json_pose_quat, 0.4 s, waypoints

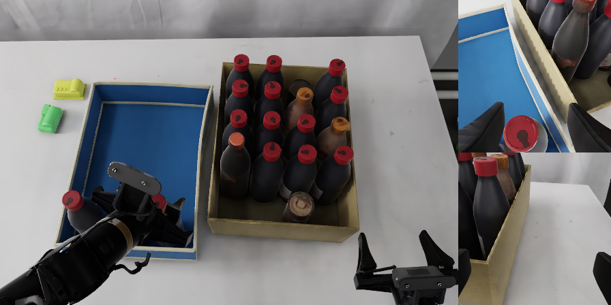R 180 -294 166, 97 2 -26, 2 -100 2, 100. L 244 98 227, 65 -35 -67, -47 -88 0, 53. Camera -3 0 865, 46 -2 -89, -2 -100 1
{"right": {"position": [0.180, -0.294, 0.166], "rotation": [0.000, 0.792, 0.016, 0.610], "gripper": 0.100}, "left": {"position": [0.244, 0.098, 0.227], "rotation": [0.098, 0.888, -0.220, 0.392], "gripper": 0.053}}

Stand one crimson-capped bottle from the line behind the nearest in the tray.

{"left": {"position": [0.304, -0.053, 0.239], "rotation": [0.062, 0.906, -0.144, 0.392], "gripper": 0.054}}
